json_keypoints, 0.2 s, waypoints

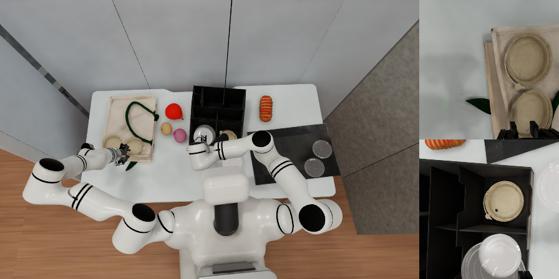R 351 60 133, 40 -3 -91, -91 6 -40, 3. L 332 404 120, 34 -7 -94, 92 -19 34, 23. Camera -40 37 1278, 34 0 -94, -4 -100 -1
{"right": {"points": [302.8, 63.2, 242.3, 361.9, 59.0, 137.3, 340.6, 60.5, 127.9]}, "left": {"points": [291.3, 412.7, 232.7, 351.5, 399.9, 127.4, 311.7, 408.1, 112.5]}}

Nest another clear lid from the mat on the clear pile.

{"right": {"points": [302.0, 71.3, 242.3, 359.5, 67.4, 136.6, 341.2, 68.6, 128.5]}, "left": {"points": [291.3, 412.7, 232.6, 351.4, 400.0, 127.3, 311.7, 408.1, 112.5]}}
